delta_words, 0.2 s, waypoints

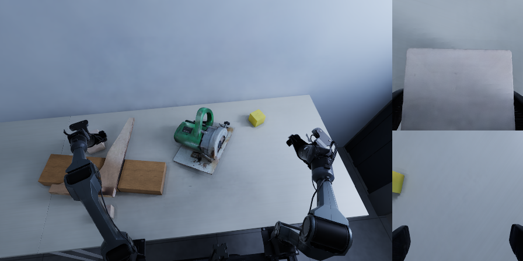R 415 856 463, 14 83 53, 64 34 -69, 98. L -531 999 601, -18 88 45, 92 -1 40, 99. Camera 1053, -1 83 55, 100 2 0

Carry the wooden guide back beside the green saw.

R up 1 away 1 tipaway 0 open 2 L right 7 up 22 near 13 tipaway 0 open 1
